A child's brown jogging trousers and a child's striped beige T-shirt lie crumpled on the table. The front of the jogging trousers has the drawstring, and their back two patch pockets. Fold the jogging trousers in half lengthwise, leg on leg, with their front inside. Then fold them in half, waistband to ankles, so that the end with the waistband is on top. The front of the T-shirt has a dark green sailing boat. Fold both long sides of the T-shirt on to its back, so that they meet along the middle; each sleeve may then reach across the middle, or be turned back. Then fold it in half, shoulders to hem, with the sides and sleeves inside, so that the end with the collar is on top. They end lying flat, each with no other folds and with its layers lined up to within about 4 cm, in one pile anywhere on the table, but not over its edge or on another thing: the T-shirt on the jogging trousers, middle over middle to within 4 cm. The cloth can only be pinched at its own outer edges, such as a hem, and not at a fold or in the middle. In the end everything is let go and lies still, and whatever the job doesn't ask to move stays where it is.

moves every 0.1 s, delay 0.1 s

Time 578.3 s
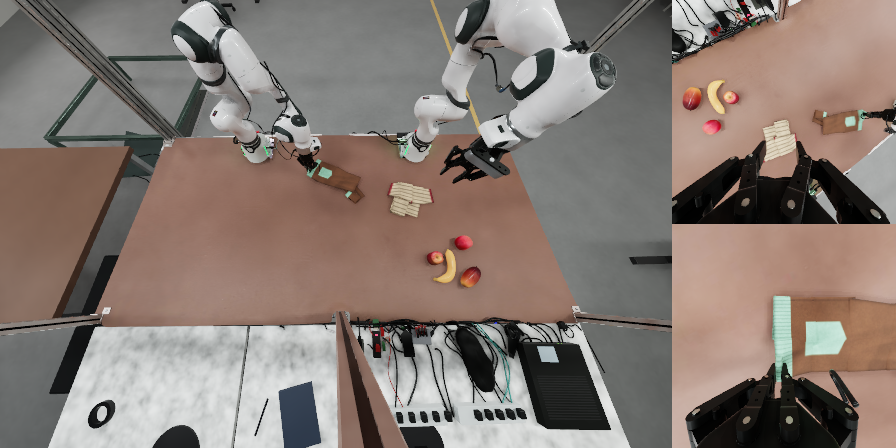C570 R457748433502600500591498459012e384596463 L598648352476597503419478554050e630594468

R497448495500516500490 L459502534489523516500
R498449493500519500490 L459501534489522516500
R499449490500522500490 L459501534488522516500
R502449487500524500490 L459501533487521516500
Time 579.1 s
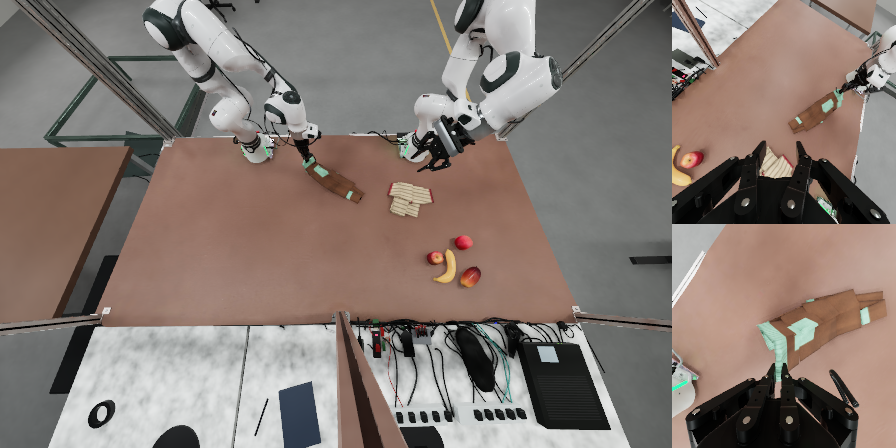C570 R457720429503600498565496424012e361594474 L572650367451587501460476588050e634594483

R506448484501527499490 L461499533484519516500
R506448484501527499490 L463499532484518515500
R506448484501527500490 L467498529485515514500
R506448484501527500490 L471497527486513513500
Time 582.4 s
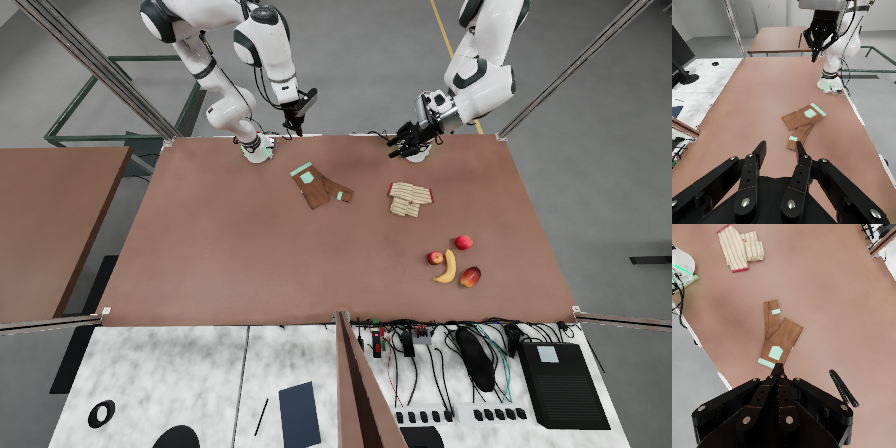C570 R460658411508599493449498414001e356596485 L550650383429571498498500600050e643598496

R498510503501496501524 L499500498
R496515505501494502510 L499500498
R493522508501490502500 L499500498
R491527510501488502500 L499500498
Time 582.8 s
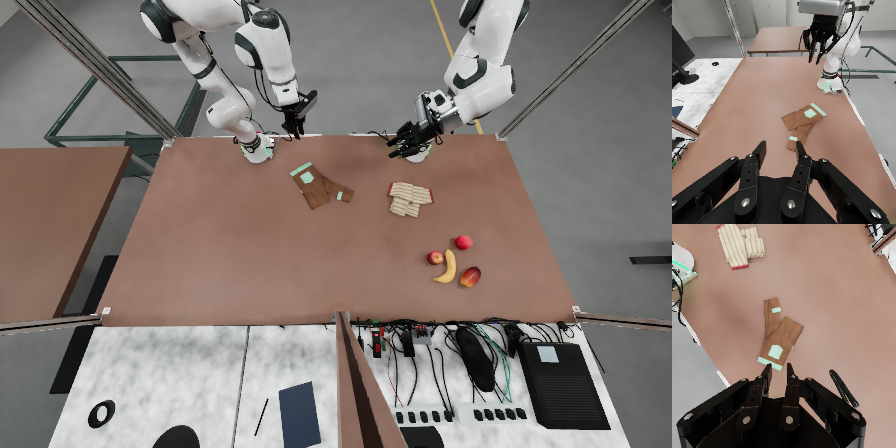C570 R459661411507600493451498413027e356596485 L550650383429571498498500600050e643598496

R489533513502485503500 L499500498
R486536516502483503500 L499501498
R484539518502481502500 L499501498
R483540519502480502500
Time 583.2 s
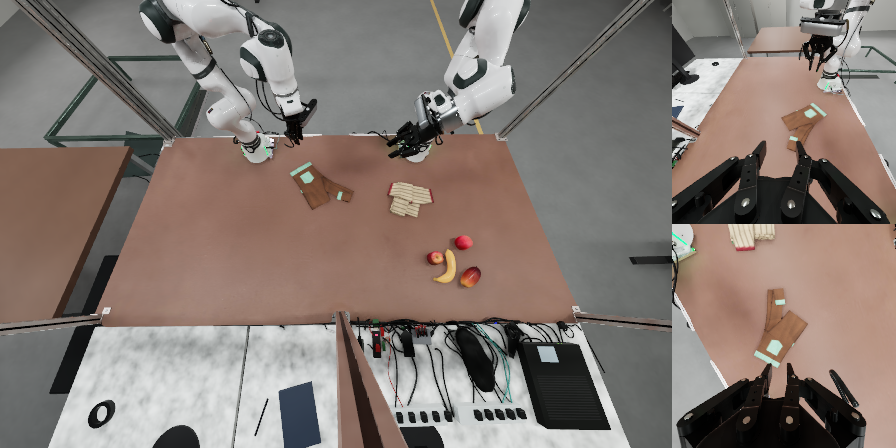C570 R456671414504600496462498407027e356596485 L549650383429571498498500600050e642597496

R481541520502480502500
R481541521503480502500
R482540520503480502500
R482540520503480501500
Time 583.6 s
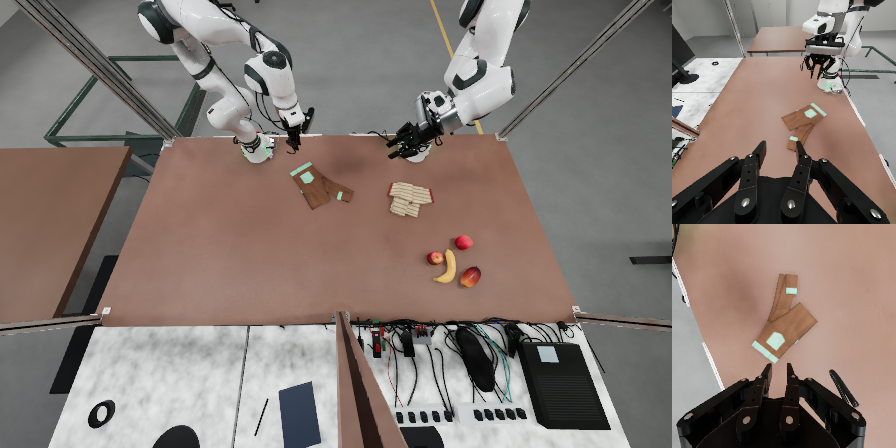C570 R452684418500600500479500402027e354596485 L549651382429571499498500600050e642597495

R483540519503480501500
R482540519503480501500
R482539520503479501500
R483539519503479501500
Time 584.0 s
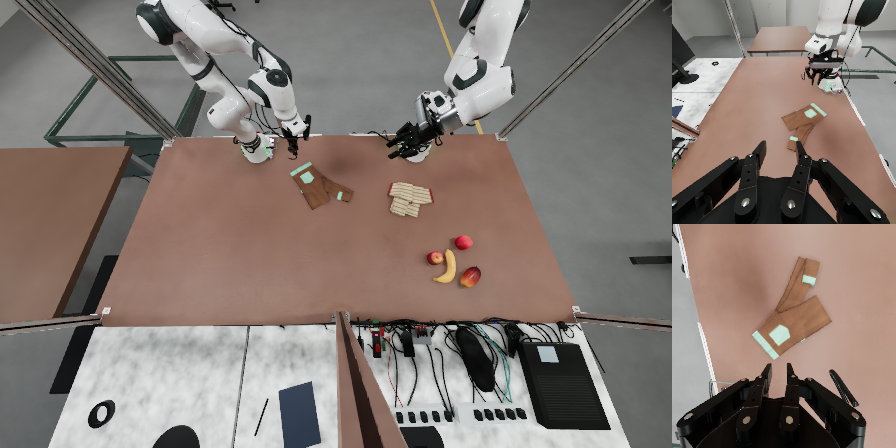C570 R447698422498600504497504400027e352596484 L549651382429571499498500600050e642597495

R483539519503479501500
R484540518504480501500
R484540518504480501500
R485541517504479501500
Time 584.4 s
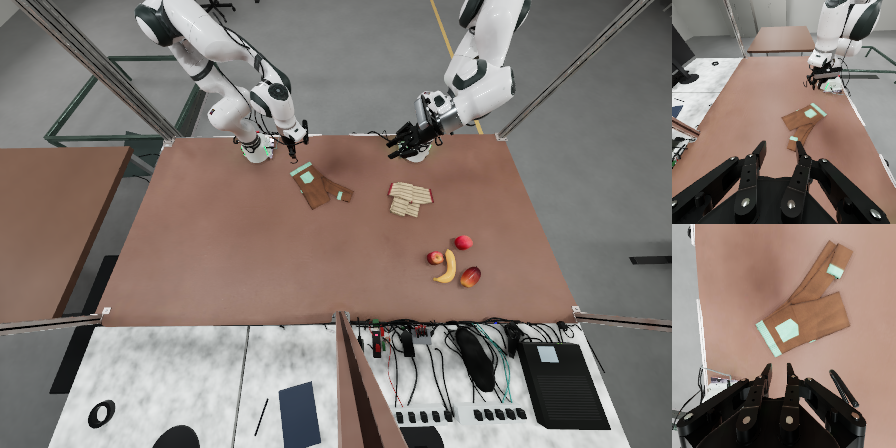C570 R441710427495600507515508401027e352596483 L549651382429571499498500600050e642597495

R486543517505479501500
R486544517505479502500
R487546516505479502500
R488546515506479502500
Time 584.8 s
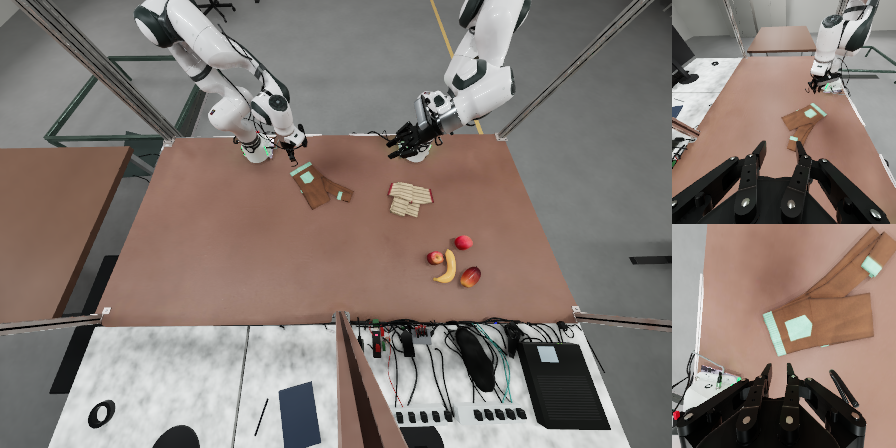C570 R436722432494599510532511406027e352596480 L549651382430571499498500600050e642597495

R489547514506480502500
R489547513505482502500
R492547512505484502500
R494544510504486502500
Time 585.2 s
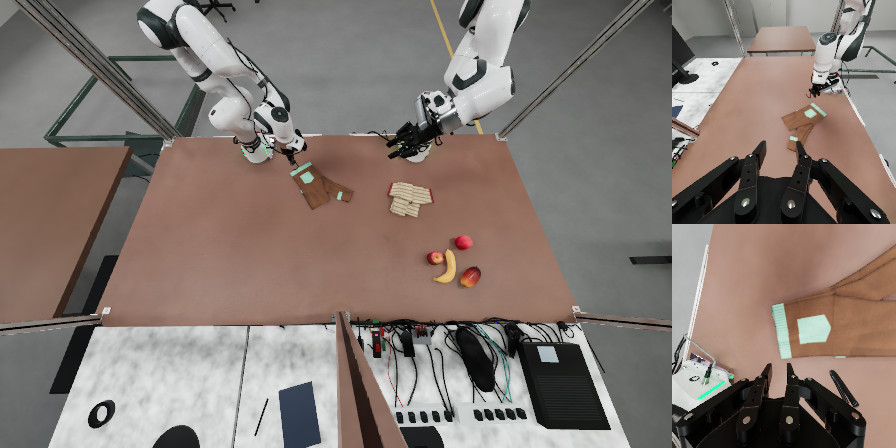C570 R432735436491599513547515413027e358595475 L549651382430571499498500600050e642597495

R497535508504489502500
R499530507503491502500
R500525506503493502500
R501523505503494501500
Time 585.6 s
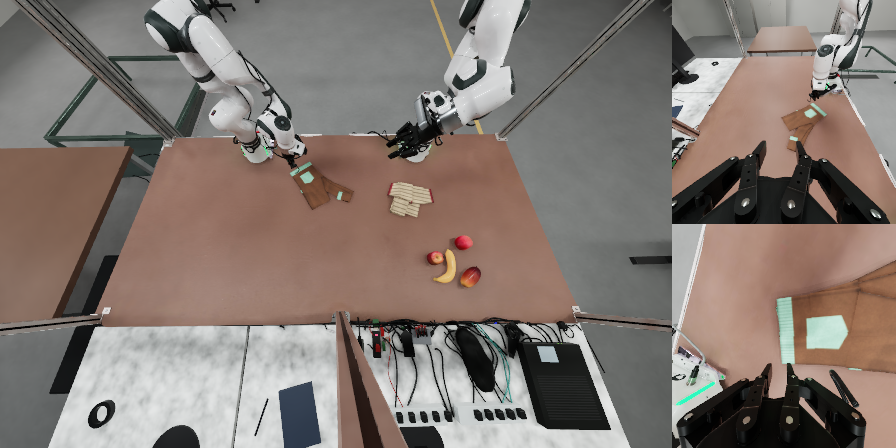C570 R430745437489598514553518417027e366594470 L549651382430571499498500600050e642597495

R501518505502494501500
R501516504502495501500
R501515504502495501500
R501514504502496501500
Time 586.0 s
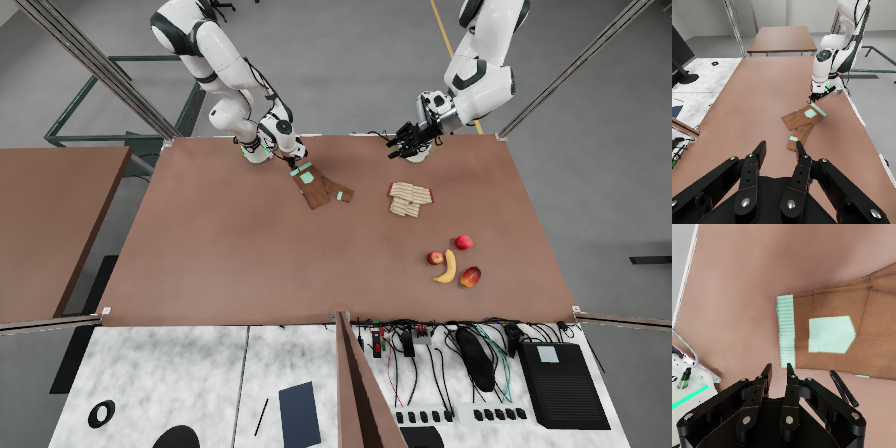C570 R429749438488598514555518418027e371594467 L549651382430571499498500600050e642597495

R501515503502496501500
R502514503502496501500
R502514503501496500500
R502511503501495500500
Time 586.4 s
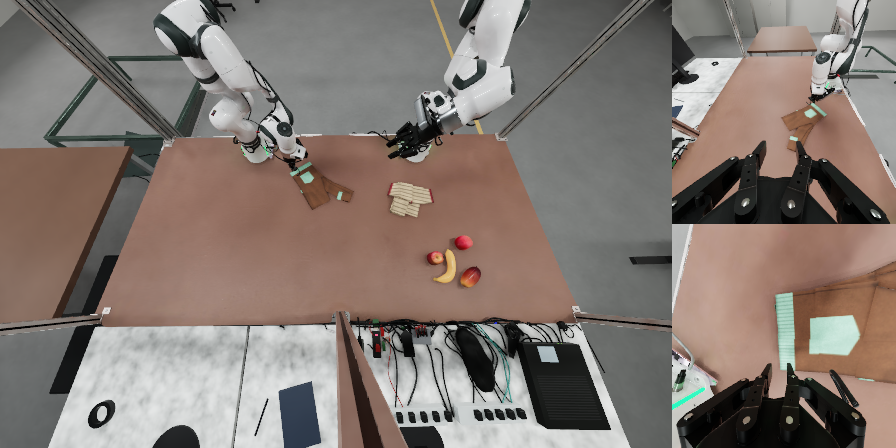C570 R429752438488598515554519418027e374594465 L549651382430571499498500600050e642597495

R502508504501495501500
R501506504502496501500
R502505504502496501500
R502505503502496501500
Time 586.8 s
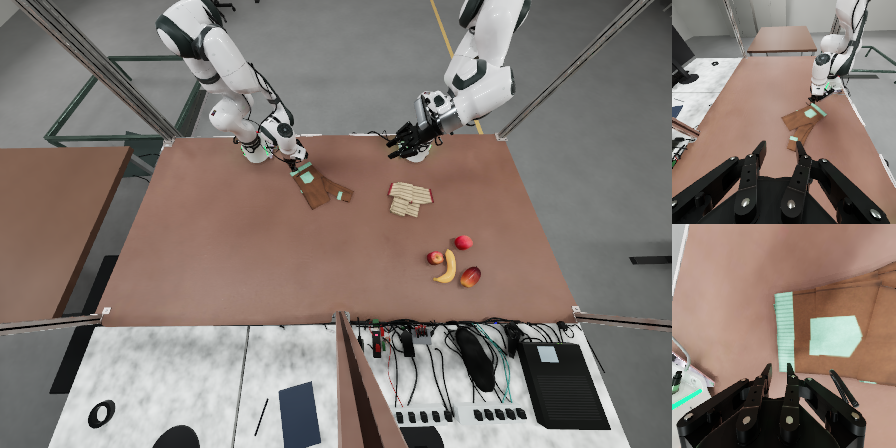C570 R429753438488598515555519418027e376594464 L549651382430571499498500600050e642597495

R502505503501496501500
R502504503501497501500
R503503501
R503501499
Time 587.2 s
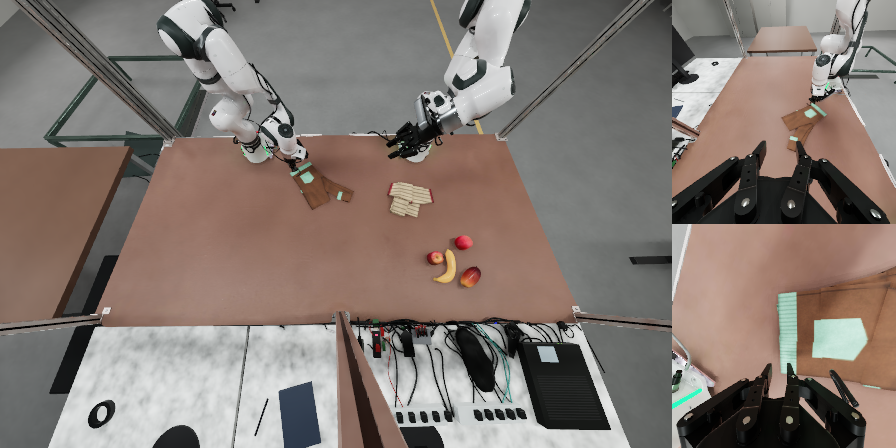C570 R429754439487598515557520420027e377595464 L549651382430571499498500600050e642597495

R502500498
R501500498
hold
hold
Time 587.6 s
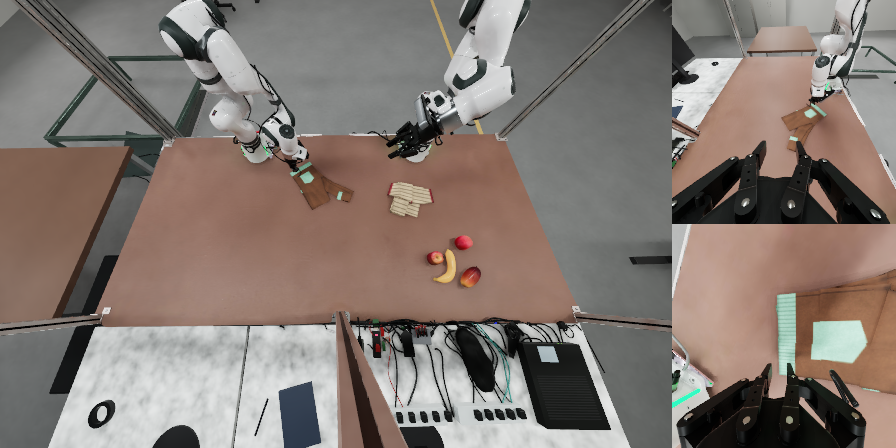C570 R430755439487598515557520421027e378595463 L549650383429571499498500600050e642597495

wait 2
R499501501
R499502501500501502500
R498505502500502504500
R498508502500503506500
R498509502500504506500
R498509502500503506500
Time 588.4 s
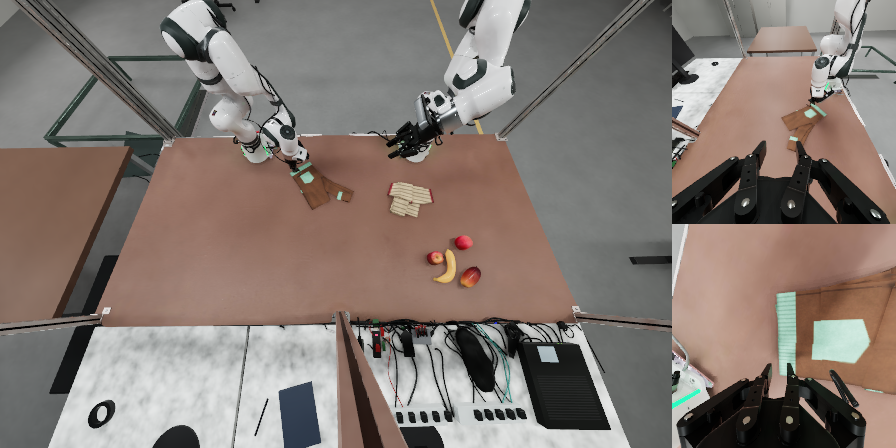C570 R430756439486598516556521420027e380595462 L549650383429571499498500600050e642597495

R499509502500503505500
R499509502499502504500
R500509502499501503500
R500509502
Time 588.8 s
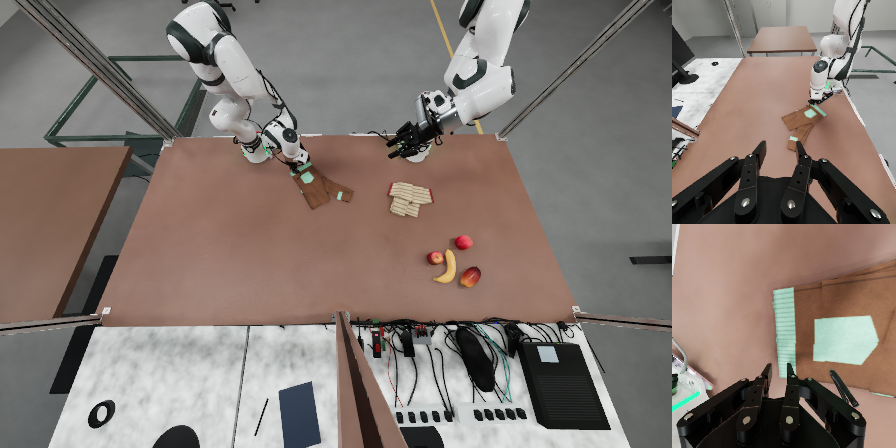C570 R429758439483597517554524419027e384596460 L549650383429571499498500600050e642597495

R501509502
R501509501
R501510502
R500500500500500500500
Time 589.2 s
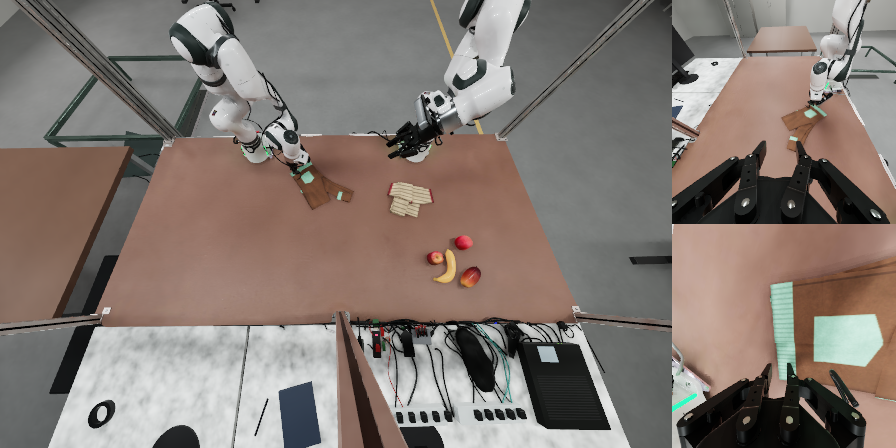C570 R429760439482597517554524419027e386597459 L549651383430571499498500600050e642597495

R500500500
R500499500
hold
R500499500500500500473
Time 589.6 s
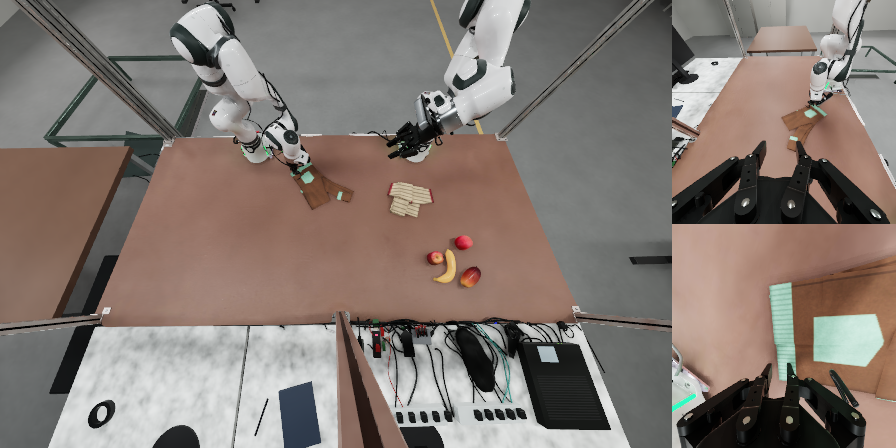C570 R429760439482597517554524419027e386597459 L549651383430571499498500600050e642597495

R500499500500500500473
R499499501500500500475
R498499501500500500489
R498499501500500500489
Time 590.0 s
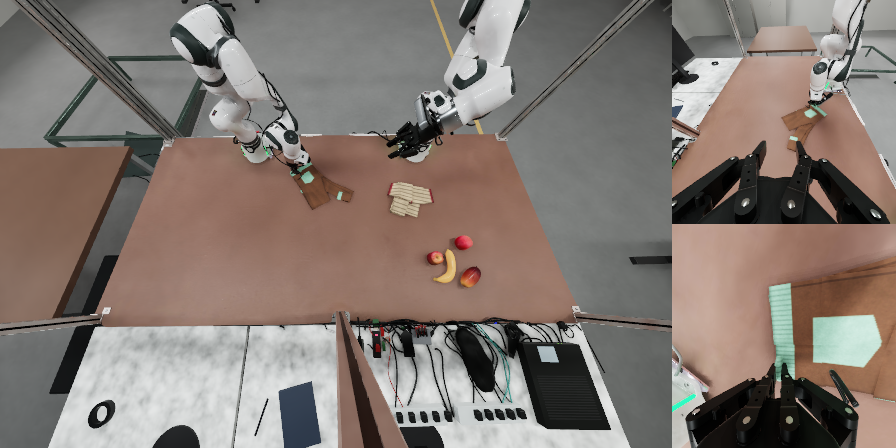C570 R429760439483597517554524419012e386597459 L549651383430571499498500600050e642597495

R498499501500500500489
R498499501
R498499501
R498499501
R498499501
R498499501
hold
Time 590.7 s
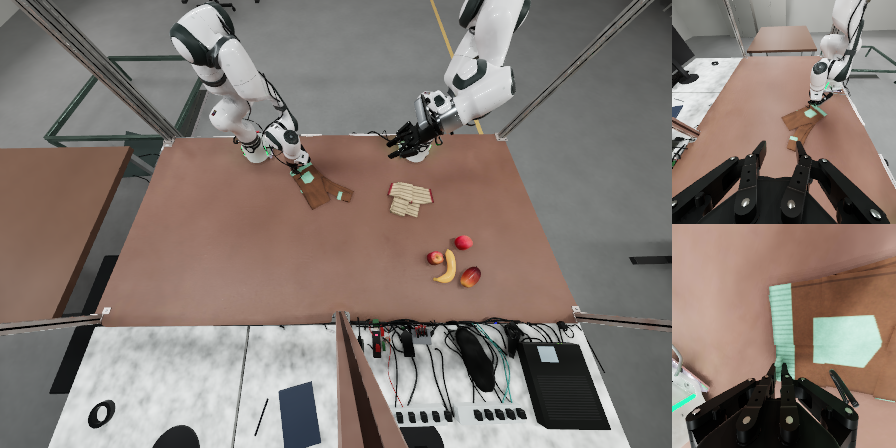C570 R429760439483597517554524419012e386597459 L549651383430571499498500600050e642597495

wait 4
R501496499
R501493499
R502484497499501500490
R503476496499502500490
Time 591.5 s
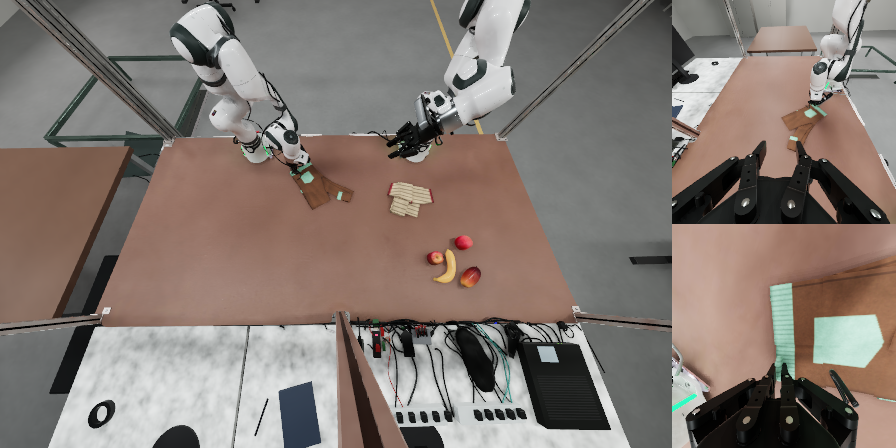C570 R429760439482597517554524419012e386597459 L549651383430571499498500600050e642597495

R505465492498504499490
R507457489497506499490
R509447486496509499490
R510440484494511500490
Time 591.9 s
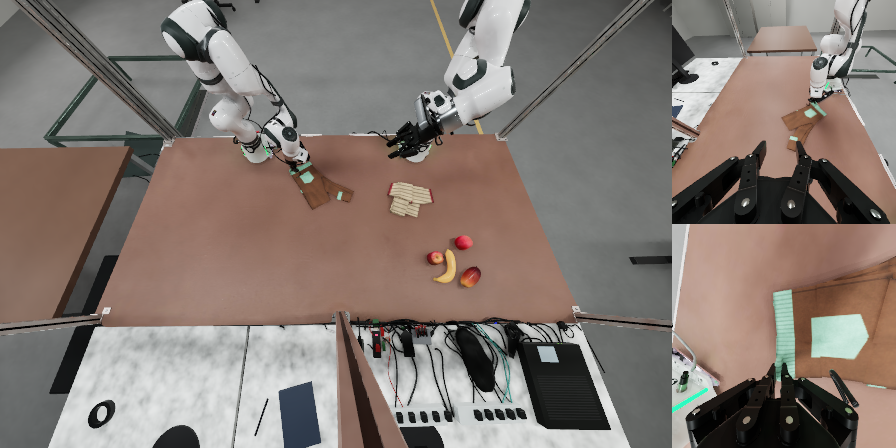C570 R430753438483597519551525418012e378595463 L549651383430571499498500600050e642597495

R511434481493514500490
R511431479492516501490
R511430478492519501490
R511431477491521501490
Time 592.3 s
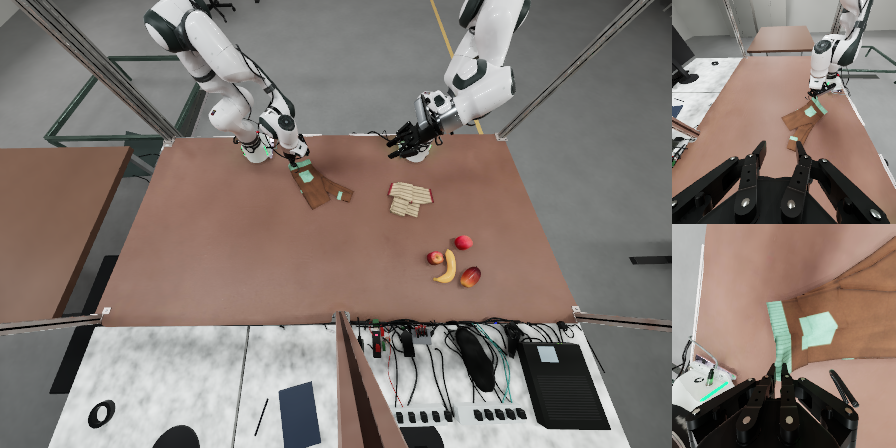C570 R433735435486597517539522411012e364594471 L549651383430571499498500600050e642597495

R511433476491523501490
R511434475491524501490
R511434475492525502490
R512434475492525502490
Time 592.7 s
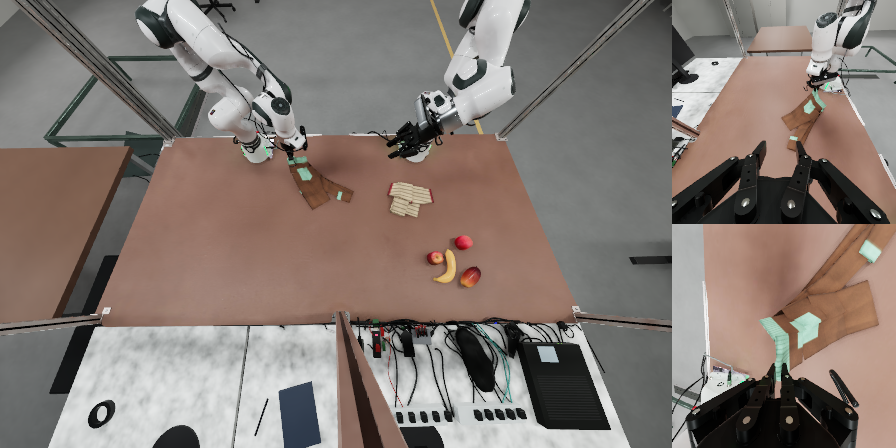C570 R436716430490598514518516403012e354595479 L549651383430571499498500600050e642597495

R512434475492526502490
R513434475492526501490
R513435475493526501490
R513435475493526501490
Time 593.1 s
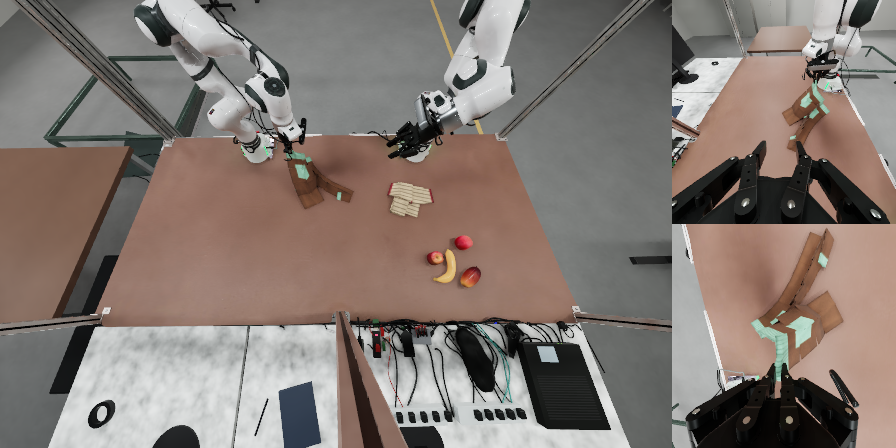C570 R440697424493599511492510401012e351597483 L549651383430571499498500600050e642597495

R514437474494526501490
R515438474494526500490
R515441474495527500490
R516443473495527500490
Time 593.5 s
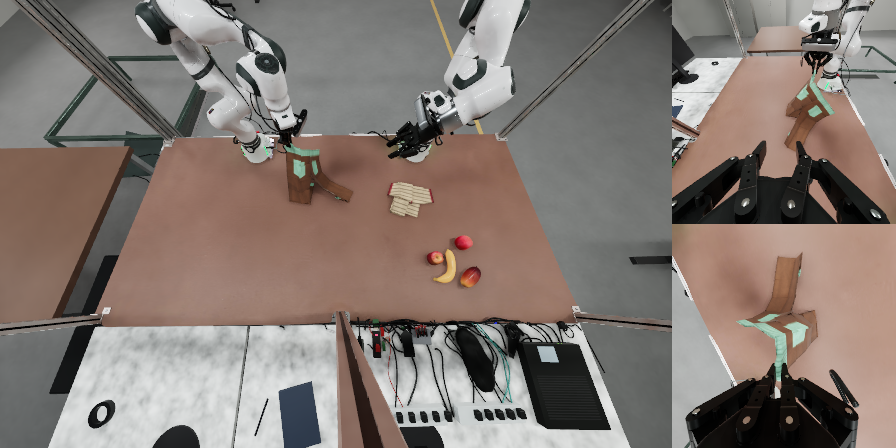C570 R443680418496600507468505405012e351597486 L549651383430571499498500600050e642597495

R518445473496527500490
R520448472497527500490
R522450470498527500490
R524452468498527500490
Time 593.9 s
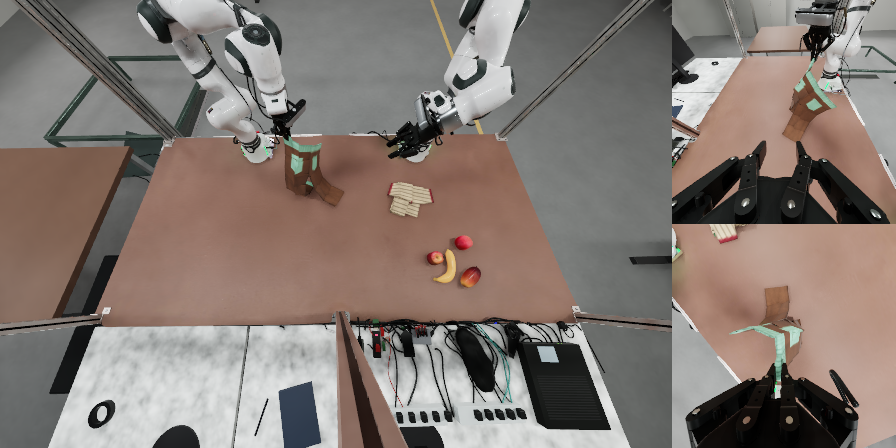C570 R445663413499600502445501417012e353597486 L549651383430571499498500600050e642597495

R526453467499527499490
R527454467499527499490
R526454467500527499490
R526453467500528498490
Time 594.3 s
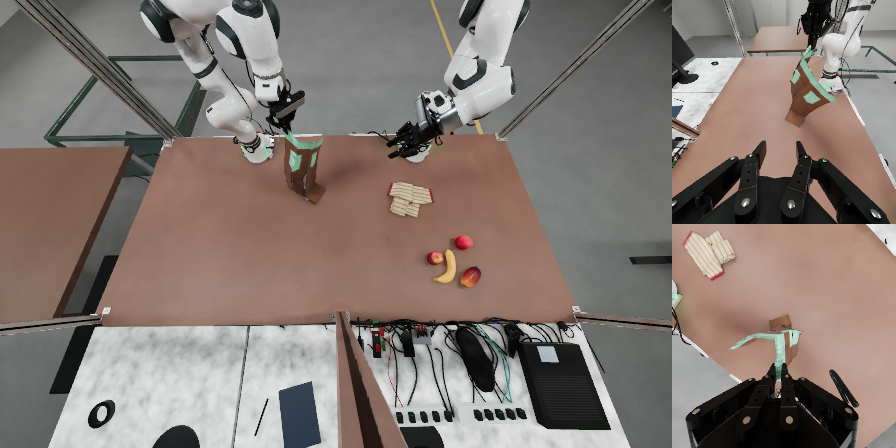C570 R449649407502600499425501434012e358596484 L549651383430571499498500600050e642597495

R527453466500527498490
R527454465500527498490
R529457463501525498490
R529460461501524498490
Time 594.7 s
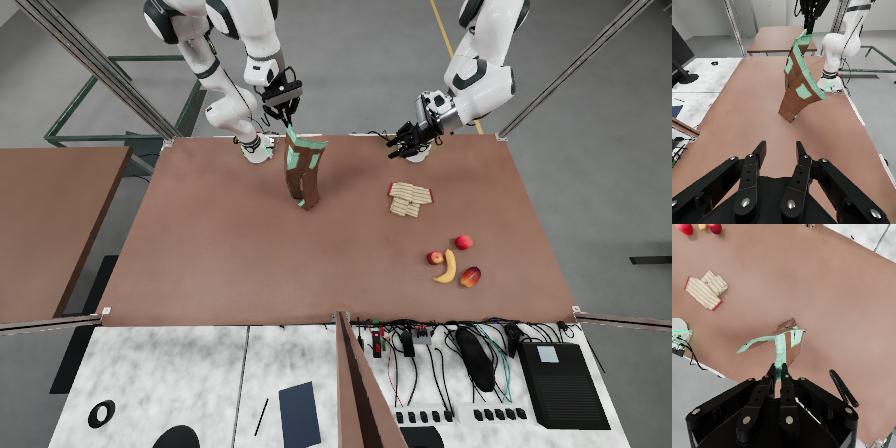C570 R454636400505600496411502455012e364594479 L549651383430571499498500600050e642597495

R530464458501523498490
R531467456501522498490
R531471454501520499490
R531474453500519499490
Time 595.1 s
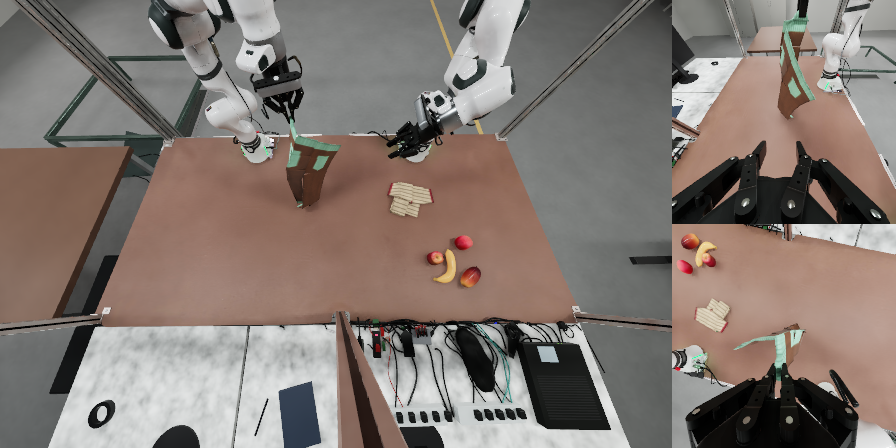C570 R460625393508600495404506474012e371594470 L549651383430571499498500600050e642597495

R528479456500516500490
R524485461500513500490
R520489467500511501490
R515493473499509501490
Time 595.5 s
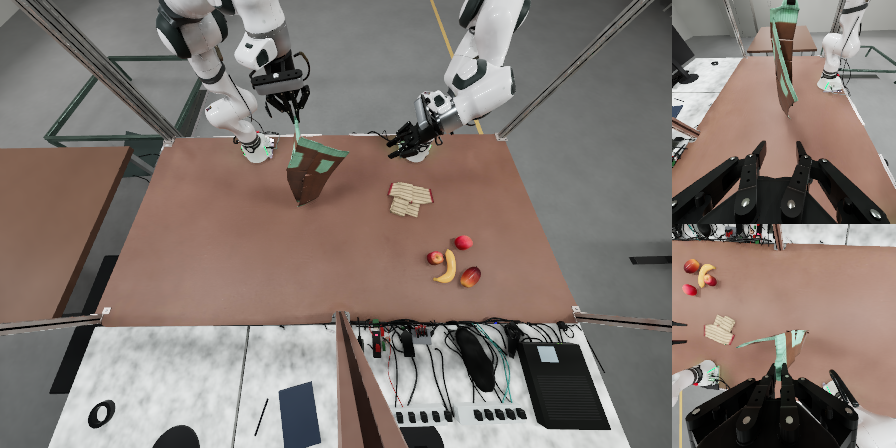C570 R466618385509599495401508487012e379595461 L549651383430571499498500600050e642597495

R513494476499508501490
R511496478499507501490
R511496479499507501490
R511497479499507501490
